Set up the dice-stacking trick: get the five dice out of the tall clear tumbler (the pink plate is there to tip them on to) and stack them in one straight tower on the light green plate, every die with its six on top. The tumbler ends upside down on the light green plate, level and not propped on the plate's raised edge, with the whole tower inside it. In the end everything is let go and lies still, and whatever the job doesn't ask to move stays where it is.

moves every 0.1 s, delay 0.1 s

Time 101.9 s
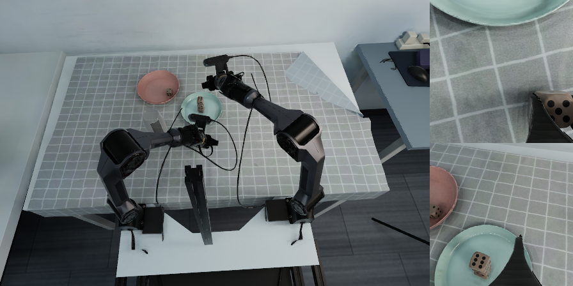C563 R499690415483567573597499524049 L484732367509592538597500478026

L497501499
L497501500
L498500500500499501524
L498500500500499501524
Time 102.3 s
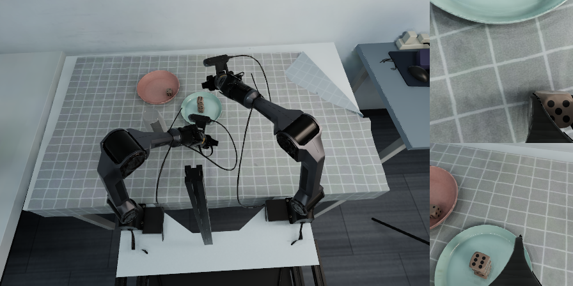C563 R499690415483567573597499524049 L484732367509592537597499478031

L499500500500500501514
hold
hold
hold
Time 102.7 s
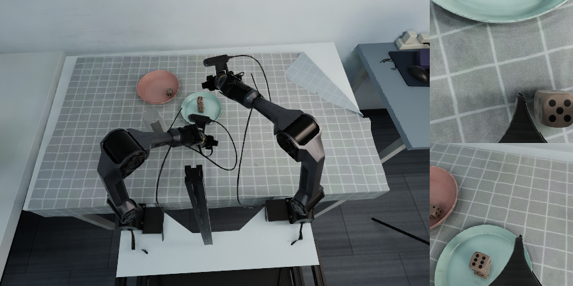C563 R499690415483567573597499524049 L483732367509592537598500478049

hold
L499485496
L498471491
L498468491
L499462495502500498500
L498458499504499498500
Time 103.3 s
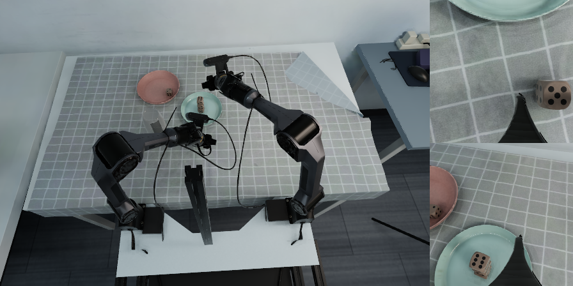C563 R499690415483567573597499524049 L481726365506593537598502479049

L497453501505499498500
L498462501505500498500
L497463503504500498500
L495460505505500498500
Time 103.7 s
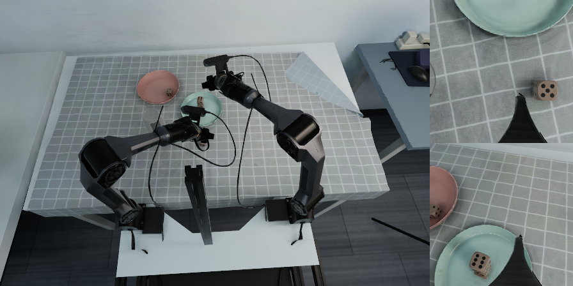C563 R499690415483567573597499524049 L479714365506591541598502481049

L494454508505499498500
L494462507505499498500
L491464510504499498500
L487463513505499498500
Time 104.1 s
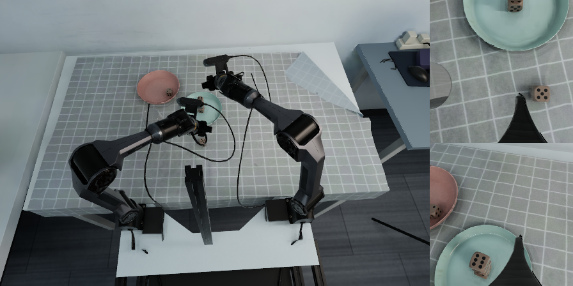C563 R499690415483567573597499524049 L478703367506589545598502482049

L485458516505499498500
L488466512505499498500
L485468514505499498500
L482469518505499498500
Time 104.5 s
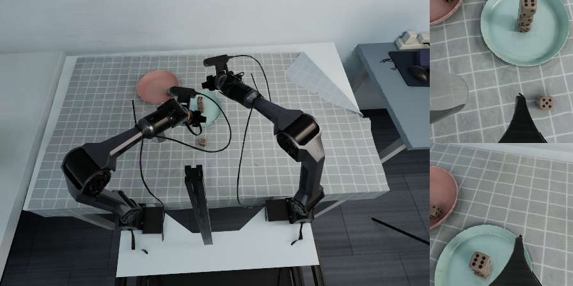C563 R499690415483567573597499524049 L473693371506587549599502484049

L478465522506499498500
L483471517505500498500
R496507489498502500500 L482473518505500498500
R491514478496505501500 L479474521505500498500
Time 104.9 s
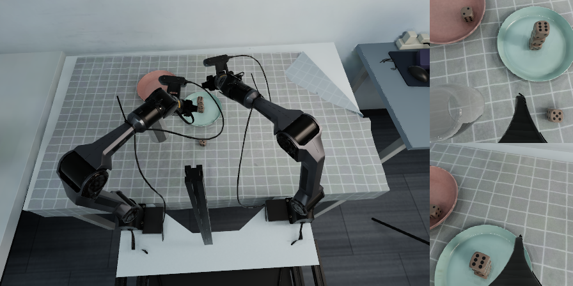C563 R499690415483567573597499524049 L466685378506585552599502486049

R489520469495507501500 L474472525506499498500
R493517475496506500500 L480476519505500498500
R495518475495507499500 L480478520506500498500
R495519473495508499500 L477478524506500498500
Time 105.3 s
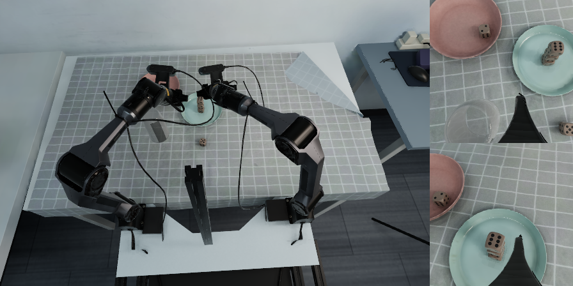C563 R495694406486570570598501519049 L458679384505583555599502488049

R495522469494509498500 L474477529507499498500
R496518475496507498500 L481480524506500498500
R496519475495507498500 L481487526507500498500
R495522473495508498500 L478492529507500498500
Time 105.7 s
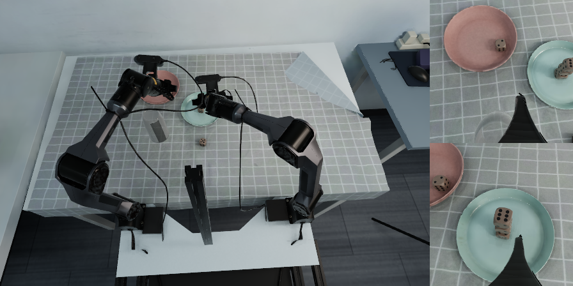C563 R492698397491573567599502511049 L449674391505581558599502490049

R495526469494509498500 L474493534508500498500
R497524475495507497500 L481493528507500499500
R496525475495507497500 L482500526508500499500
R495527473494508497500 L481508527508500498500
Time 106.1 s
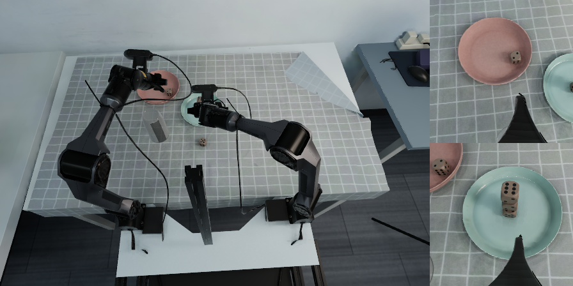C563 R489702388495576564600504504049 L441675399504579561600502491049

R495529468493509498500 L478516530508500498500
R497524475494507498500 L483515523506500499500
R496524474494508498500 L486521519506499499500
R495526471494508498500 L487525518507499499500
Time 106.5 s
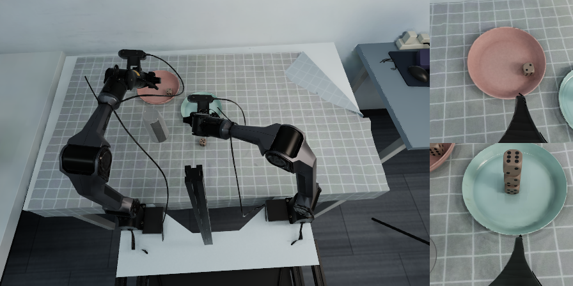C563 R486707380499580561600503497049 L434680406504576565600501492049

R495527470493509498500 L487529519507499499500
R495522474494508499500 L489524516507499499500
R496519478495507499500 L494512511506499499500
R497516481496507498500 L498501507505500499500
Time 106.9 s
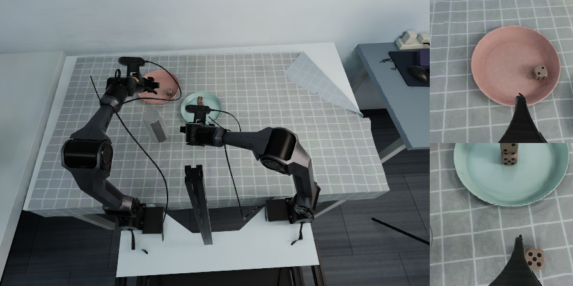C563 R484713371504583555599502489049 L430690410504573568600501493049

R497515483497506498500 L500496505504500499500
R498514485497505498500 L500496504
R499513488497504498500 L499496503
R500512490497504498500 L499497503
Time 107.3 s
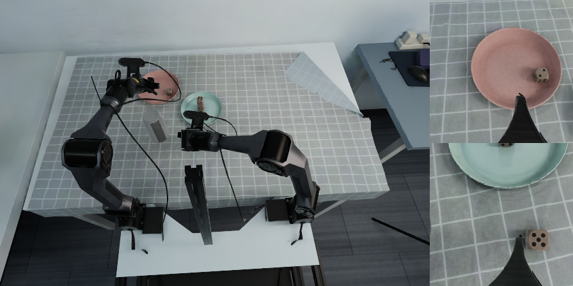C563 R483716366507585553599502485049 L430691410505572569600500493049

R500512491498504498500 L500497502
R501511491498504499500 L500498501
R501511491498503499500
R501510492498503498500
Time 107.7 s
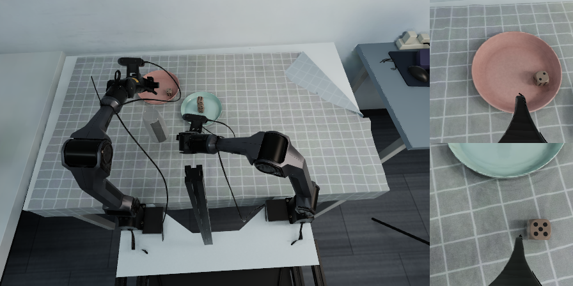C563 R482717363508586551598502482049 L430690411505571571600500493049

R502510495499502498500
R503509497499502497500
R503507498
R503507499
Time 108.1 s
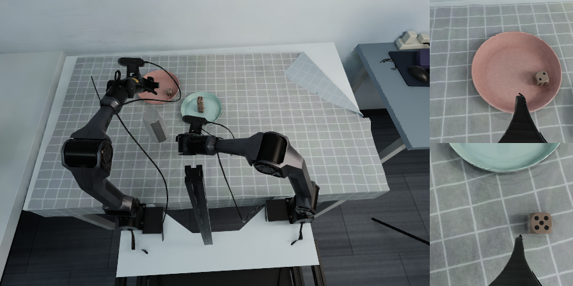C563 R481718362508586550598502481049 L430690411505571571600500493049

R503507499
R503507499
R503505499
R502503499
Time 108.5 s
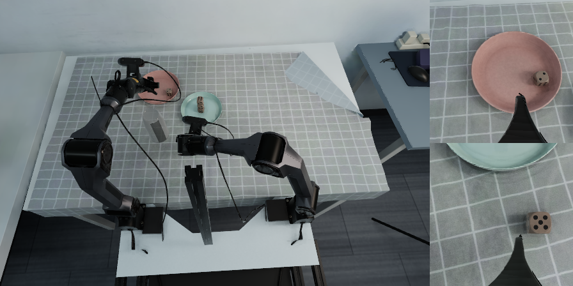C563 R482719361510586550598500480049 L430690411505571571600500493049

R501501500
R501501500
hold
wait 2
R502513506500500501500 L507511508494499500485
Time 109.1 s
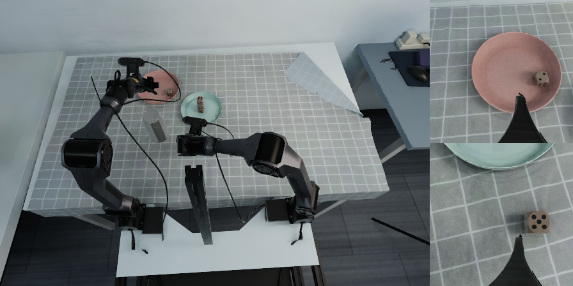C563 R482720361511586549598499479049 L430690411505570571600500493049

R503525512500501502500 L513523515489497499485
R503527512 L513524515488497499491
R503525514 L516530515485497500500
R502521514 L518532517484497500500
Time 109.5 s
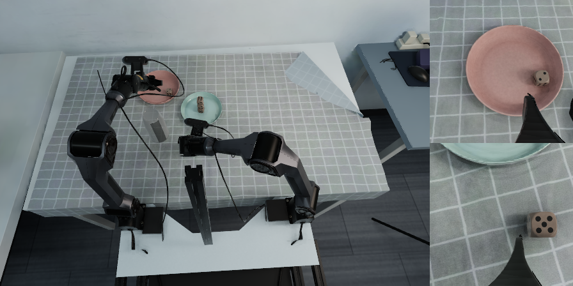C563 R483726363511587548598500478049 L432695415504576565600498496034

R502515512 L516527514487497500500
R502513511 L516530514486496500500
R502512510 L517532516484496500500
R502510508 L515526514486497501500
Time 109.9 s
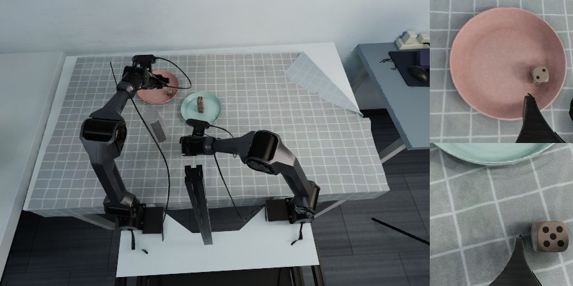C563 R483731366510587548597501478049 L437704421503584554600496500034

R502506506 L516529513485497501500
R501503505 L517531514484496501500
R501502504 L515526512486497501500
R501501504 L509518503490498501500
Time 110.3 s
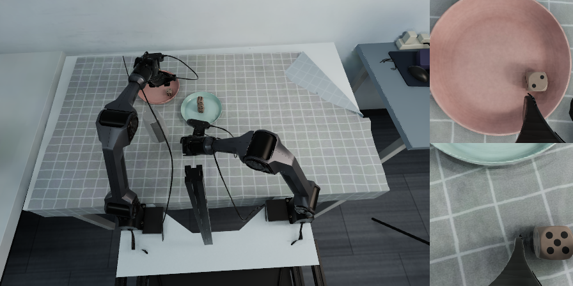C563 R483733366510587548597501478049 L442713428502591541600496505034

R501501504 L505509498495499501500
R501501503 L503502498
R501501502 L503501498
R500501501500500501460 L503501498
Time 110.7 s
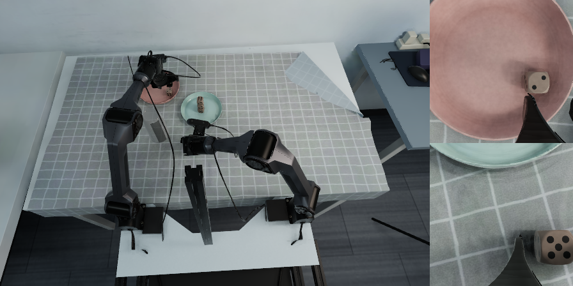C563 R483733367510587549598501478049 L442716428501593536600496506034

R500500500500500501460 L503501498
R500500500500500500465 L503501499
R500499500500500500475
R500499500500500500475
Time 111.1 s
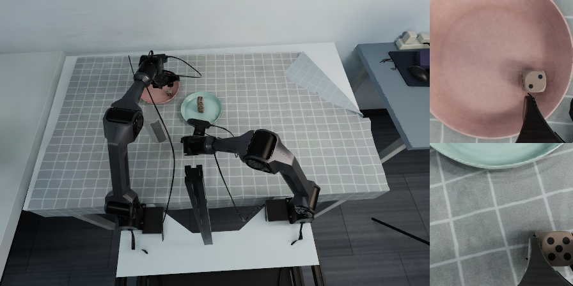C563 R483733367509587549598502479025 L444716428501593535600496506034

R500499500500500500475
R501488499498502502490
R502477499496504505490
R501471500493508510490
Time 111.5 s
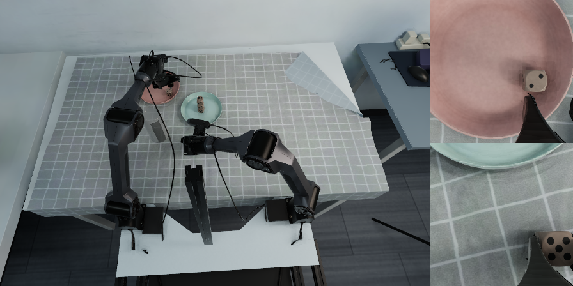C563 R484733367509587548598502478025 L443716428501594535600497506034

R500468501490512514490
R498470503489513517490
R497471504488513519490
R498474507488513519490
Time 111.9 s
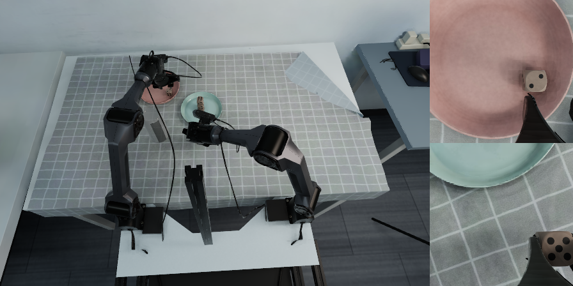C563 R485725368503592538593512465025 L443716428501594535600497506034

R498475511489513520490
R498477514489513520490
R497479517489513520490
R497480518489513521490
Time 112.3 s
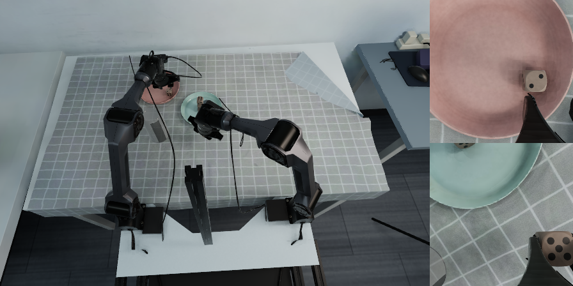C563 R487720372492596526583521448025 L443716428501594535600497506034

R497480519490513521490
R497480520490512521490
R496480520491512521490
R496480521491512521490
